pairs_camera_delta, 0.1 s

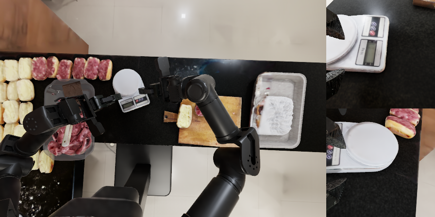R -86 -105 733, -53 -15 84, 83 -29 48, 57. L -237 -50 739, 39 -23 89, -83 33 45, 56. Camera 803, 0 -5 -100

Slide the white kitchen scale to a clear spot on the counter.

R: position x=-1 y=+5 z=+1 rotation rx=-0.1 ry=+0.0 rz=-0.1 grip=-1 | L: position x=+0 y=+4 z=+0 rotation rx=-0.1 ry=+0.1 rz=-0.1 grip=+1
